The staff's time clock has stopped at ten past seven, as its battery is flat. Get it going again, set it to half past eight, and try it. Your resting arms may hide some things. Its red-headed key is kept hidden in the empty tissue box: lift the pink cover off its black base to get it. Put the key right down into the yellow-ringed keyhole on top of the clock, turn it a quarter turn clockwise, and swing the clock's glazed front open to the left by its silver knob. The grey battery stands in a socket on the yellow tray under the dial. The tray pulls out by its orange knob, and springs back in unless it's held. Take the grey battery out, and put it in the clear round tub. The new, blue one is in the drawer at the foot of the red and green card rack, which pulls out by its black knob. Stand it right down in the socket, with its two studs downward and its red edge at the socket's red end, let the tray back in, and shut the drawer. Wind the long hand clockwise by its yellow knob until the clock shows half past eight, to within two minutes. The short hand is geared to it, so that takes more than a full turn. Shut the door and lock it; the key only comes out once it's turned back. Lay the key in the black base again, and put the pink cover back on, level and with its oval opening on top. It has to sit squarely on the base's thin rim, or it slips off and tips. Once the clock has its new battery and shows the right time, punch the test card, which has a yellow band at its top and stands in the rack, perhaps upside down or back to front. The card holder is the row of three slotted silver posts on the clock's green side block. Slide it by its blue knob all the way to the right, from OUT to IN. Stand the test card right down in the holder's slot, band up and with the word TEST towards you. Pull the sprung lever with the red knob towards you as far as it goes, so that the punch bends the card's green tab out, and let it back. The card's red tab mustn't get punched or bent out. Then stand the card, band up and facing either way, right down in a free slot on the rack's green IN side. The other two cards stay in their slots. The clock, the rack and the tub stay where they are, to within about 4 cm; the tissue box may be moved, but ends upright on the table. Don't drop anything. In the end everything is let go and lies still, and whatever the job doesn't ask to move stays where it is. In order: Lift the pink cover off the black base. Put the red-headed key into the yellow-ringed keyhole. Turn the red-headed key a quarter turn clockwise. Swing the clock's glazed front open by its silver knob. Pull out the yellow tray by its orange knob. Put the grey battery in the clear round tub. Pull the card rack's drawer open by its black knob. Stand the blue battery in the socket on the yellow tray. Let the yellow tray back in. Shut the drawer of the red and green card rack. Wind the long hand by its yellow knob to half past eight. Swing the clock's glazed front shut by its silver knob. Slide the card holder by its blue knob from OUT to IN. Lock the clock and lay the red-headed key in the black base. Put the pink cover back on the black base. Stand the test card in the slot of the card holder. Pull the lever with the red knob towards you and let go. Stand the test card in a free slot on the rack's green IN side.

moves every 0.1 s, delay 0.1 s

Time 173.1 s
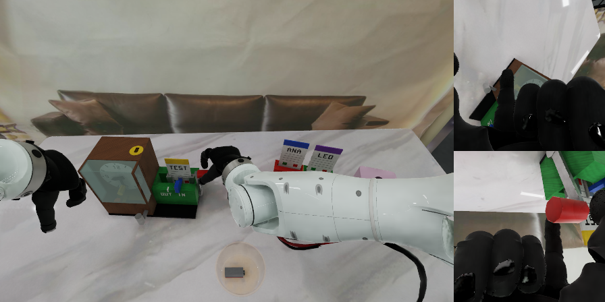C544 R486624353429571503495500400039e574554278 L417599309468586461490537592055e378549229

R500502501500500500475
R501500502500500500475
R502500502500500500489
R502500502
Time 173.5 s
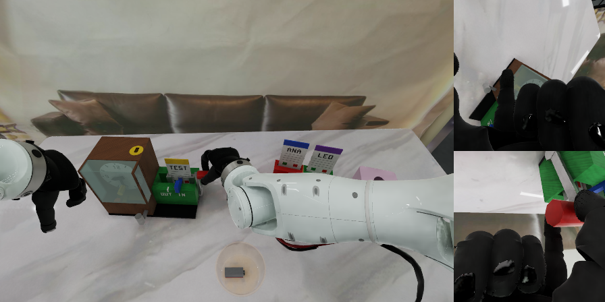C544 R486625353429570503496500400022e573554278 L417599309468586461490537592055e378549229

R502500502
hold
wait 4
R500503492
R500505483
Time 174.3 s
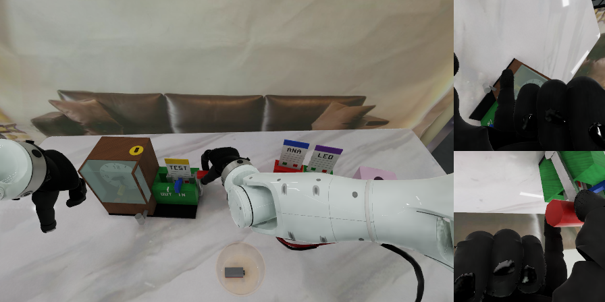C544 R486625353429570503496500400022e573555278 L417599309467586461490537592055e378549229

R500509475
R500511475
R500509483
R500508487
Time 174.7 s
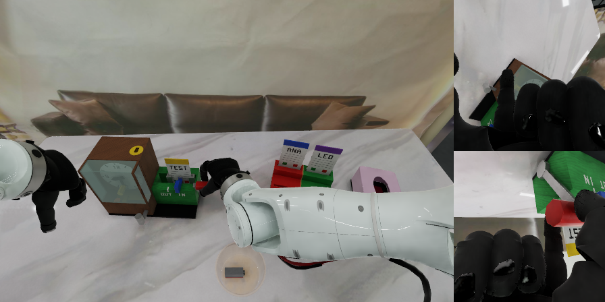C544 R486628345429570503496500400022e576556276 L417599309467586461490537592055e378549229

R500509487
R500510487
R500508489
R501506492
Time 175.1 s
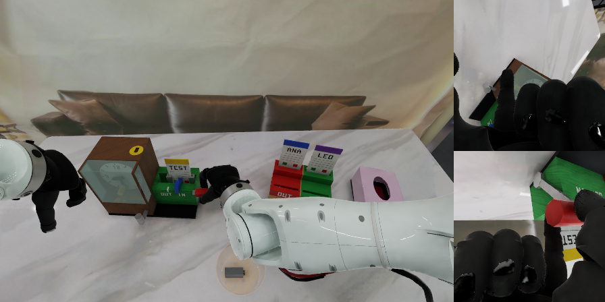C544 R485631341429570503496500400022e576558275 L417599309467586461490537592055e378549229

R501506493
R500506493
R500507492
R500508491
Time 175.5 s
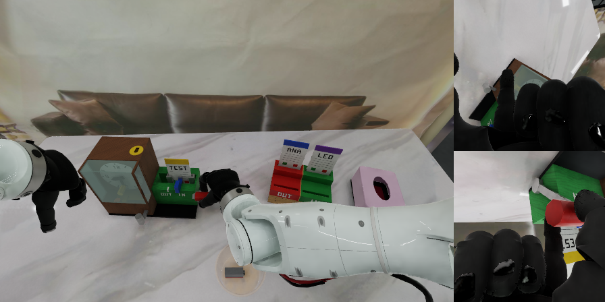C544 R485632340429570503496500400022e576559275 L417599309467586461490537592055e378549229

R500507492
R501505494
R501503497
R500503497
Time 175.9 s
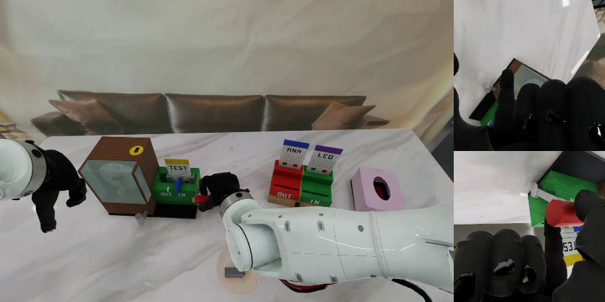C544 R485633338429570503496500400022e576560275 L417599309467586461490537592055e378549229

R501503497
R500503497
R500503497
R500503497
R500503497
R500503497
R500503497
R500503497
R500503497
R500503497
R502495505
R503488514
R503482526
R504479534
R504485533
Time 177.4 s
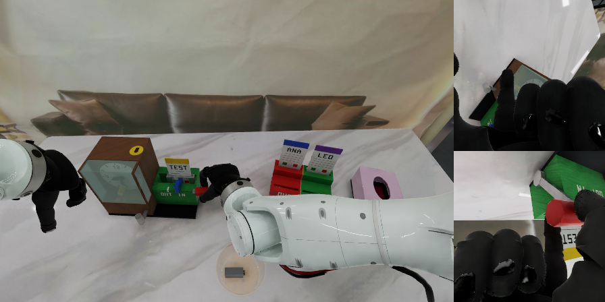C544 R486627346429570502496500400022e576557276 L417599309467586461490537592055e378549229

R504490528
R503495516501501499525
R502499507501501499525
R500499501500501500511
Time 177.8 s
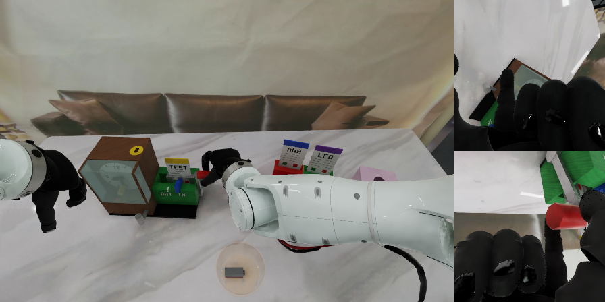C544 R487625353430571503495500400034e574554278 L417599309467586461490537592055e378549229

R498498500
R497497499
R496497499
R497498500
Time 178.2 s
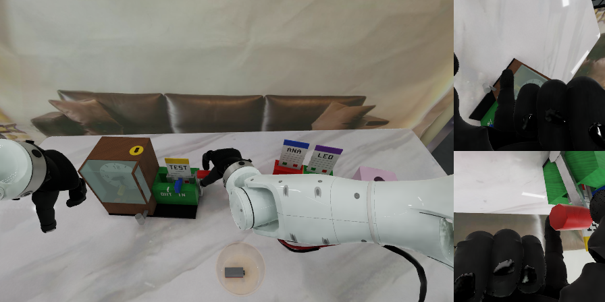C544 R487625353430571504495500400039e574554278 L417599309467586461490537592055e378549229

R503490501
R508481501
R499467506500500491495
R486459509500500483495
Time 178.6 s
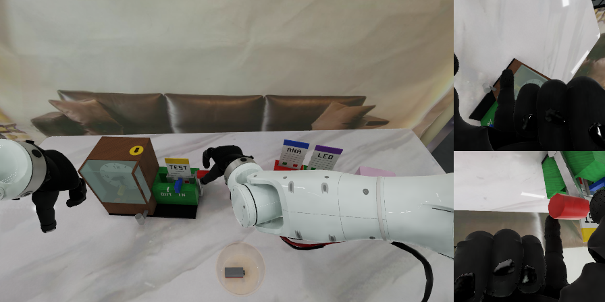C544 R489622353432573503494499400039e574550279 L417599309467586461490537592055e378549229

R460459513500499477492
R447471516500499471494
R453486514501499479500
R468498513503499488500
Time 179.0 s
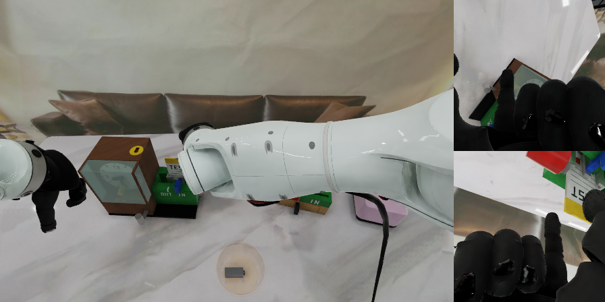C544 R474611357459591501494498400031e556537284 L417599309467586461490537592055e378549229

R490507508501501494500
R497503502
R502501501
R502501501
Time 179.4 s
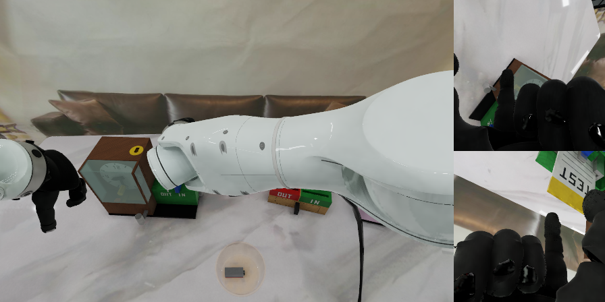C544 R469611359466594502494500400031e544536283 L417599309467586461490537592055e378549229

R502500501
R502500501
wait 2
R502508501499500500500
R503514502
R502515500499499500500
R499512499499498500492
R497509499499499500492
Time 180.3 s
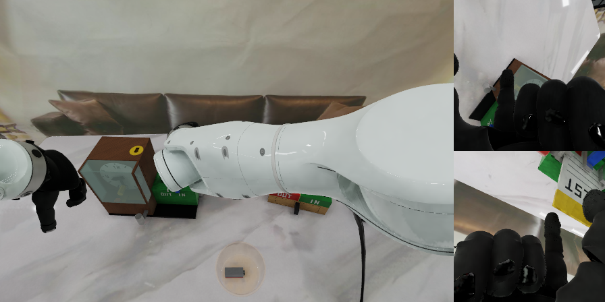C544 R471616360466594501495499400027e543539283 L417599309467586461490537592055e378549229

R497508499
R497508499
R495505499500499501485
R492502500500499501485
